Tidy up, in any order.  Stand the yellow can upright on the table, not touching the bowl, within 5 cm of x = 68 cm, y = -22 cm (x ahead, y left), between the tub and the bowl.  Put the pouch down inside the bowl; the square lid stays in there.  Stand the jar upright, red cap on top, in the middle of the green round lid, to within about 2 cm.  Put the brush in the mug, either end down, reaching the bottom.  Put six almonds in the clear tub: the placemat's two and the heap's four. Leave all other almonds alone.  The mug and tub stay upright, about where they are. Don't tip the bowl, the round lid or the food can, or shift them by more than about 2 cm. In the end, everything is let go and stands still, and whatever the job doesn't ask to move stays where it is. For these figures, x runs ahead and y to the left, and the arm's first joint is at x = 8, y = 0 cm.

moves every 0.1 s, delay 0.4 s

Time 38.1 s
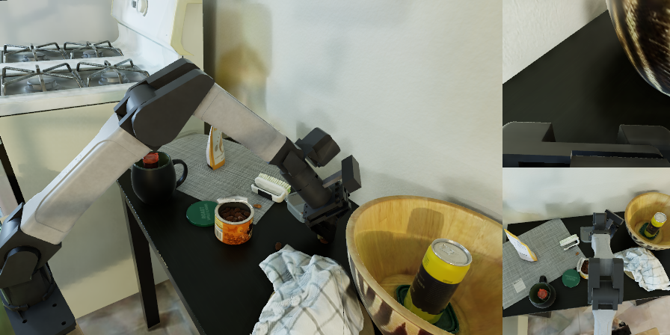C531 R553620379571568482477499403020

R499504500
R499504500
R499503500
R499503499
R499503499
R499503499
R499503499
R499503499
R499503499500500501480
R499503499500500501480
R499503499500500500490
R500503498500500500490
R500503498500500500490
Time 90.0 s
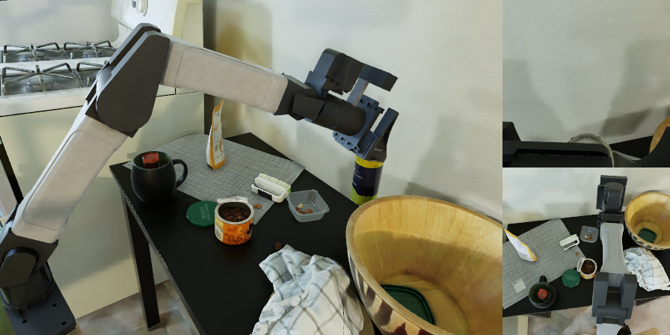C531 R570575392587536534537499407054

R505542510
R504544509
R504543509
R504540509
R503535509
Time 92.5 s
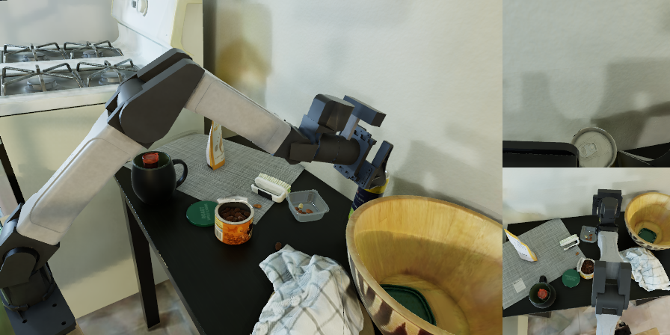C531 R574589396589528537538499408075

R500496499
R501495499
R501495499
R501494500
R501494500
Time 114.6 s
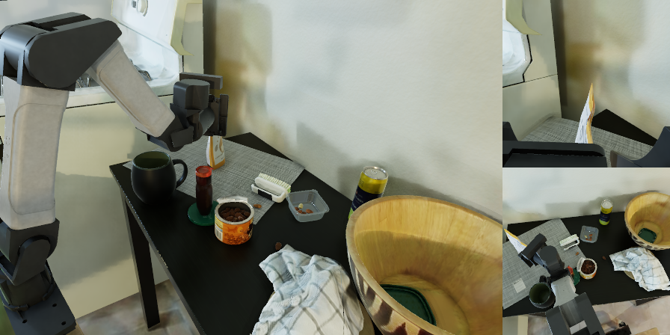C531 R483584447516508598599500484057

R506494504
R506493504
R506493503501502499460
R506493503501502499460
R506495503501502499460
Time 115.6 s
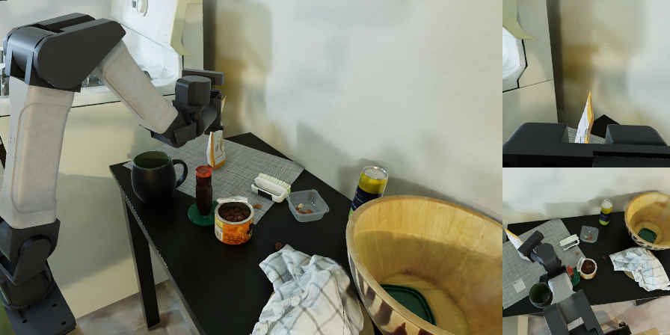C531 R484582450517506598598499483006

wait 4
R500484499
R500467499
R505447490500502500495
R509428481501505499495
R516427472503508497495
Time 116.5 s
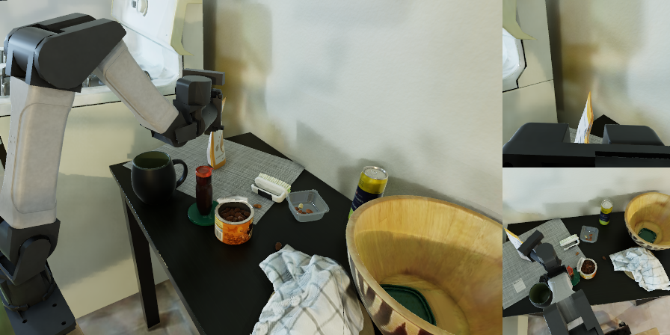C531 R484582451517507598598499483006

R523437466504512496495
R525457462502514498495
R525474461500514500495
R523479460499513501495
R522478459500513500495
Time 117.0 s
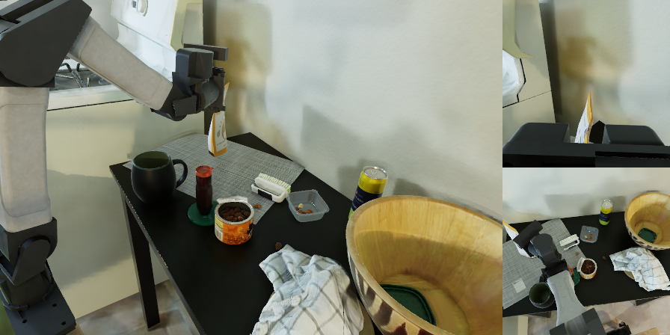C531 R488563445523507597597499477006

R521476458501513500495
R520475458502513499495
R520476459502513499495
R520478458501513499495
R520479458501513499495
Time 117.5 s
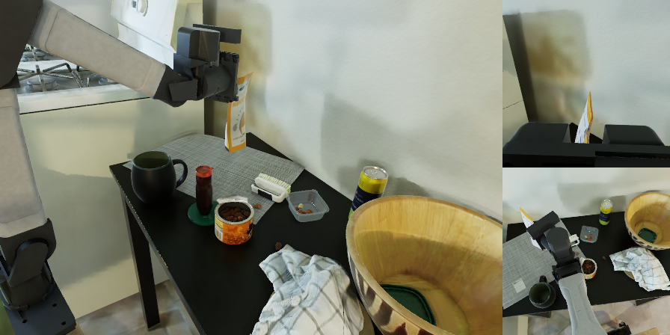C531 R499556431540509591592499460006

R520478459501513499495
R520476459502513499495
R520473459502513498495
R520470460503513497495
R521466460503513496495
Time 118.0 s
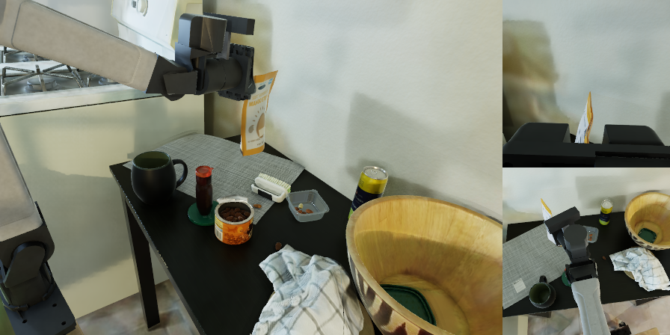C531 R509550416555510583583499445006

R521464460503513495495
R521464460503513495495
R521466460503513495495
R520468460503513495495
R520469460503512495495
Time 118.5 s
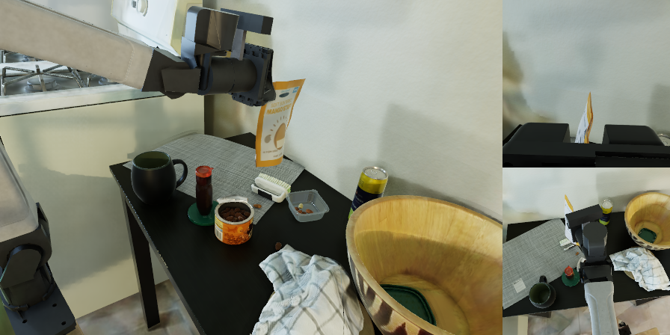C531 R518547401569512572572500431006

R520470460503513495495
R521470460502513495495
R521472461502513495495
R522475461502513496495
R524480461501513497495
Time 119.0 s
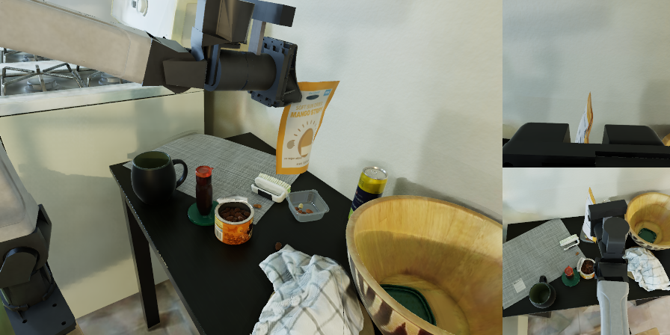C531 R528542385580511559559500419006

R525485461501513498495
R526489461501513498495
R525489461501513498495
R525488461501513498495
R525486461501513497495
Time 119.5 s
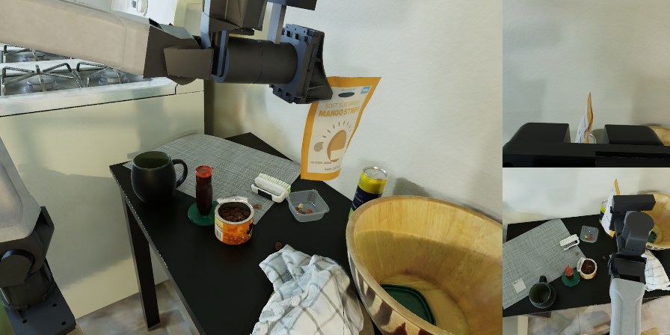C531 R537536370589508544544499410006

R524485461501513497495
R524486461501513497495
R525489460501513497495
R525491460501514497495
R525493460501514497495
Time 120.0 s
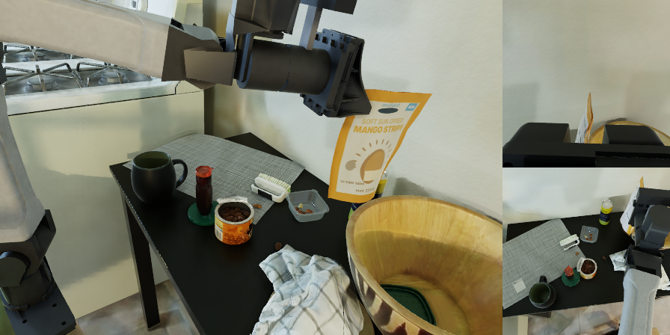C531 R548535355596510528528499404006

R524500464501513497495
R524506466501512496495
R524510469501512496495
R522514477500508494495
R520516483500505493495
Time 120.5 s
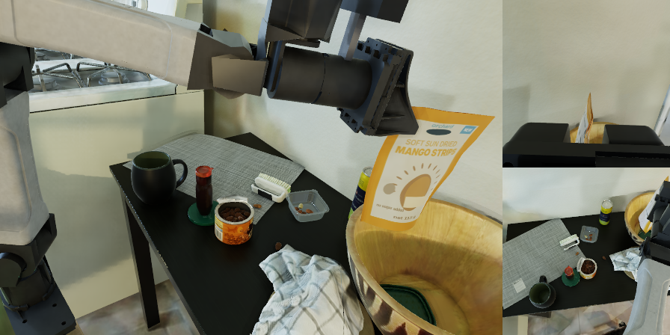C531 R558537340599511511511499401006

R517516488500502491495
R514522493500501491495
R513529495500501492495
R512531498500500493495
R511527498500500493495
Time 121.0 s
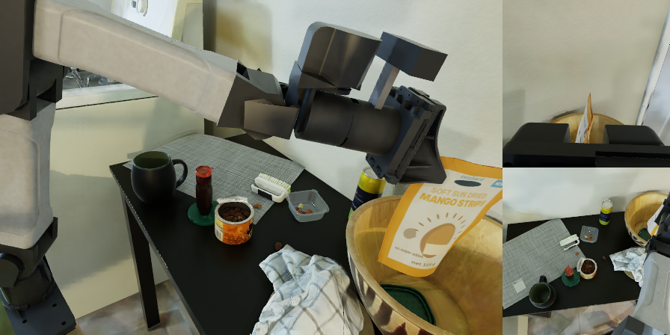C531 R565550332599513502502499400006

R510519498500500492495
R508511498500500491495
R506502498500500491495
R504499498500500491495
R502498498500500492495
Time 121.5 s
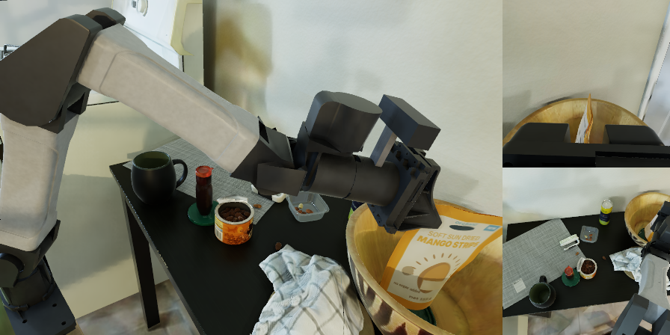C531 R569568331599515501501499400006

R501499498500500493495
R501500498500500494495
R500501498500500495495
R500501498500500495495
R499504498500500496495
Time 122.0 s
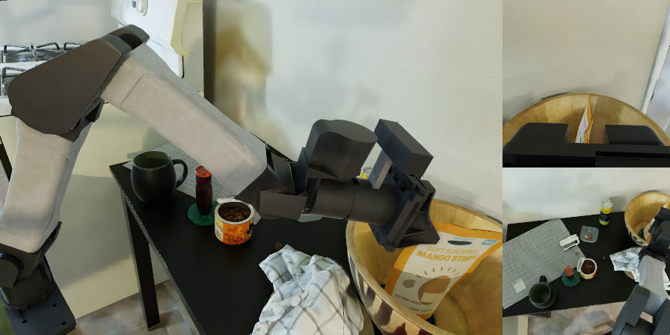C531 R571573331599511501501499400006

R499506498500500496495
R498507498
R498506498
R498505498
R497505498
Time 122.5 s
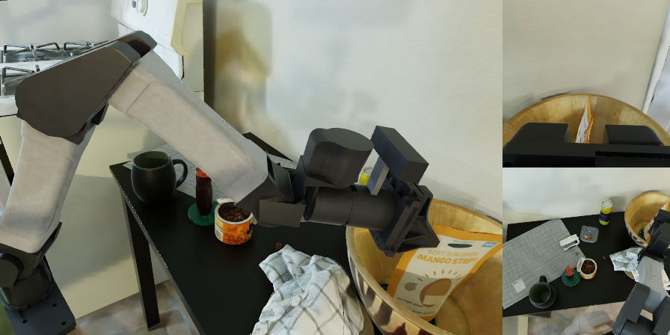C531 R571574331600508501501499400006

R497505498
R497505498500500500540
R498504498500500500540
R498504498500500501538
R498504499500500501516
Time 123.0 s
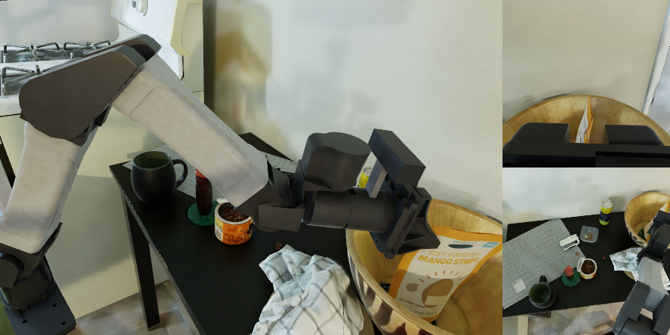C531 R571575331600507501501499400006

R499503500
R499502500
hold
hold
hold
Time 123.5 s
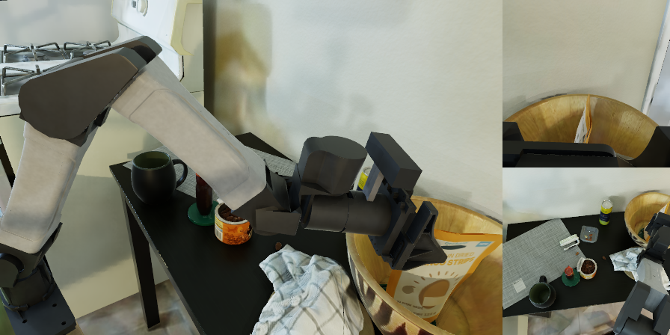C531 R571576330600506501501499400050

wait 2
R488490500
R476479500
R460465499
R451444499500500497500
R452442505502500496500
R456454512503500499500
R462476517504500503500
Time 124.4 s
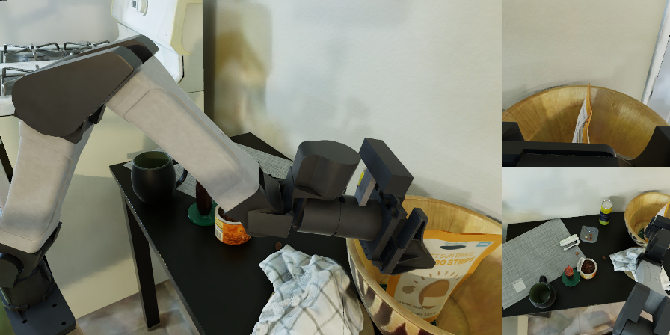C531 R565578330599512501501499400050

R467501526507500510500
R471513536509500513500
R473516541510500514500
R473513540511502514500
R472509538511503513500
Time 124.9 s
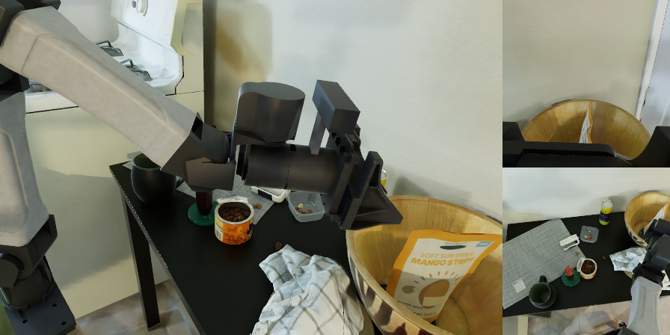C531 R549560333600507501501502400050

R472506536511504513500
R472504536510505513480
R473502536510505513480
R474497536510506512492
R475493536509506511508
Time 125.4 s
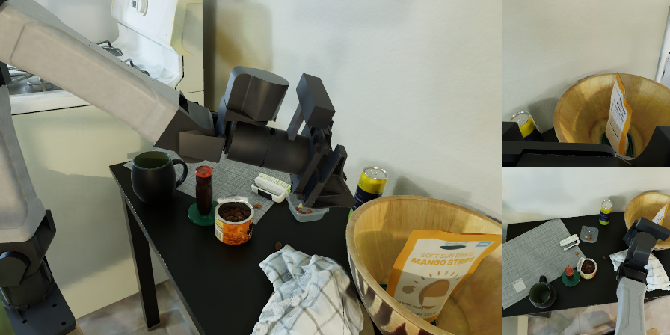C531 R540567350597524504501515401050

R476491536509507511500
R475493535509507511500
R475498535508508512500
R475506534506509514500
R476512534505509515500
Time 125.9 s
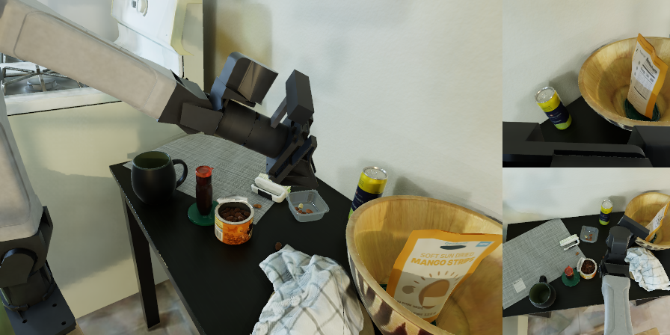C531 R531572367591540505495524403029

R476518533503510516500
R475522530502511516500
R476522530501511515500
R482514518501509510500
R484515517499509508500
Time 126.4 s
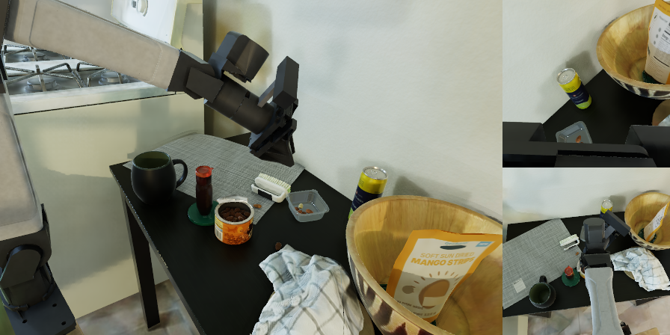C531 R523573383585553504484531406029

R484516518497510506500
R484519525495511506500
R485514521496508504500
R485516518496509505500
R486517516496511505500
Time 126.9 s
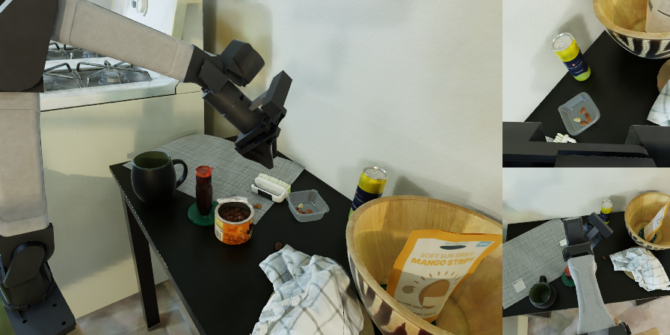C531 R517582393576565495471528409029

R487520522495512505500
R488515516496509504500
R485520513494507505500
R486523508494508505500
R490522510494507504500
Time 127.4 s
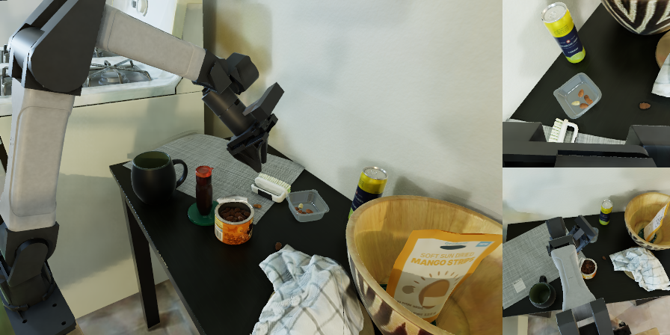C531 R512591403569570485460520411029

R491524505493505504500
R491521501493503504500
R494516500495501502500
R497511500496501501500
R499506502
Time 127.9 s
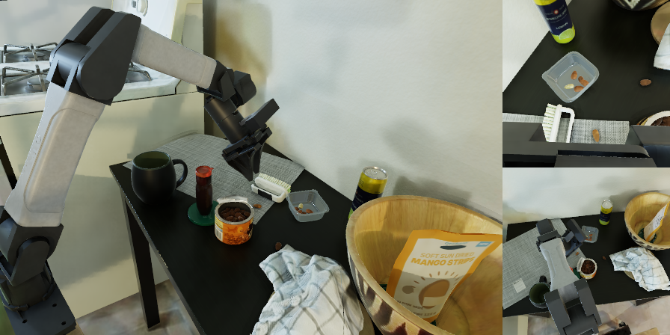C531 R507603408562574474452510413029

R498506502497500500500
R498505502
R499505503497500500500
R499505503
R499506503497499501500
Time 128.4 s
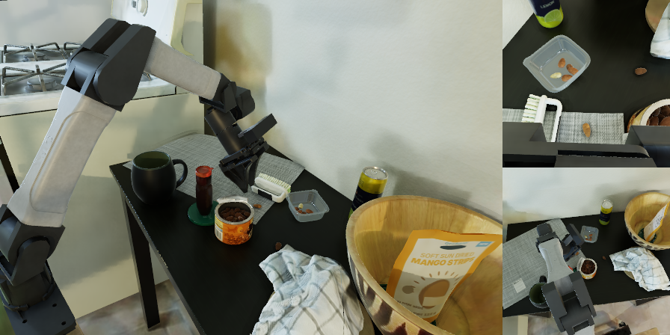C531 R506609407558575470450504413029

R498505503
R499501504
R499498504
R500497504
R500497505
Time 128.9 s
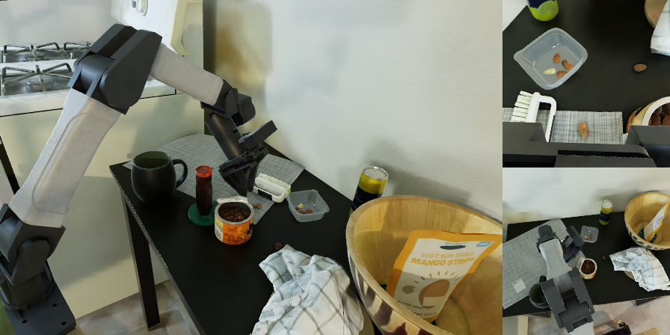C531 R505613407557576467450500414029

R500497504
R499497504
R500497504
R500497504
R500498502
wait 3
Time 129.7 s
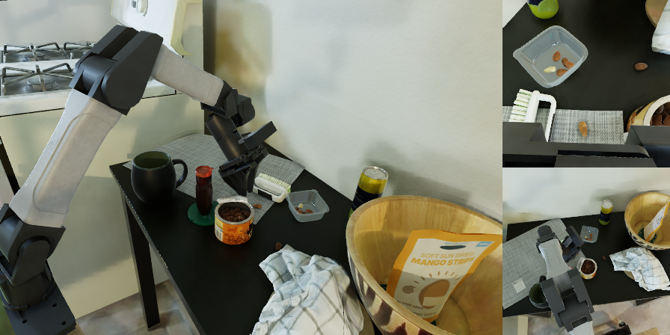C531 R505613408557575468450500413029

R509503496501497501500
R518505494502494502500
R517506495503494502500
R520507494504494502500
R519507496505493503500
R517505500506493503500
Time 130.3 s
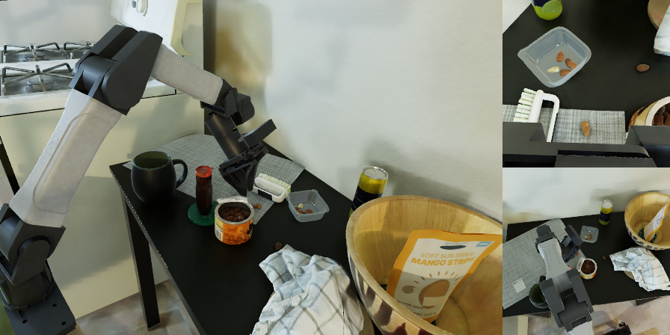C531 R506613408558575469453499412029

R512507501505494503500
R506510501504496503500
R501511501502497503500
R499514501501498503500
R498515499501499503500
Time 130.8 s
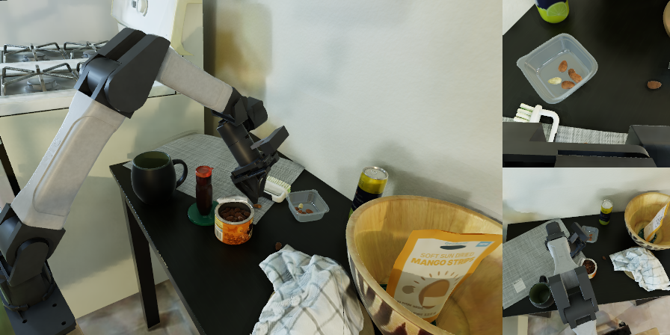C531 R514615405558577473458500409029

R499512499501499503500
R499511499501500503500
R499511499501500503500
R499510500
R500506500
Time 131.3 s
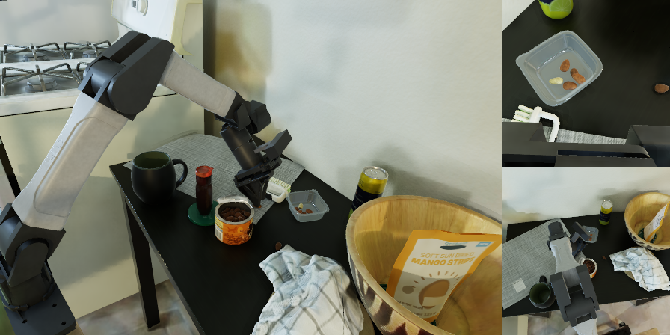C531 R514618405557578474460499408029

R500503501503500501500
R500503501503500501500
R500503501503500501500
R500503501503500501500
R500503501503500501500
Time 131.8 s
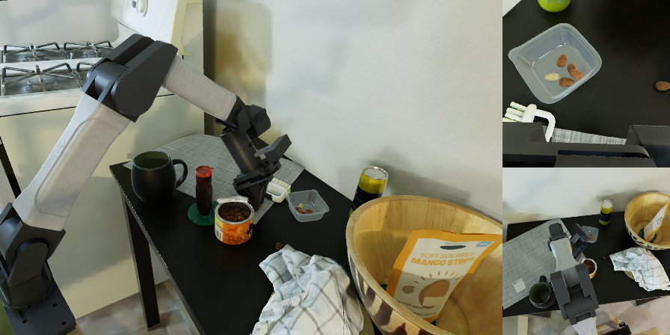C531 R513619404556578473460497408029

R500503501
R500503501
R501503500
R500502500
R500503500
R501503500
R500503500500500501471
R500503500500500501471
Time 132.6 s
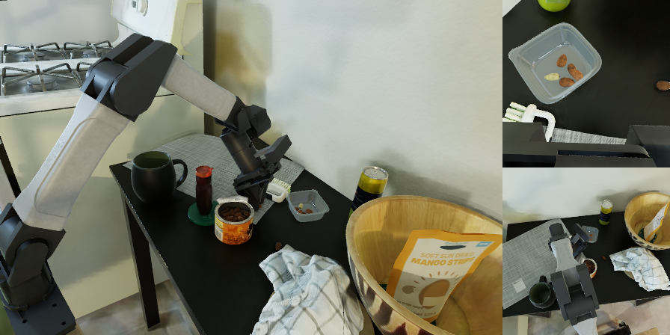C531 R513620404556578474460498408029

R500503500500500501483
R499503499500500501492
R499503499499501501492
R500503498499501501492
R500502498
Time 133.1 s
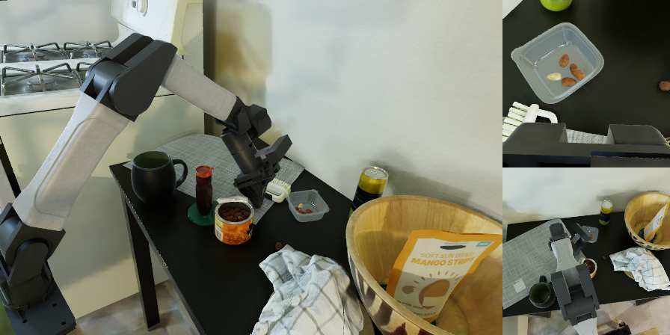C531 R514620405556579476461499408009

R499503499
R499502499
R499503499
R499502499
R499503499
R499502499
R499502499
R499502499
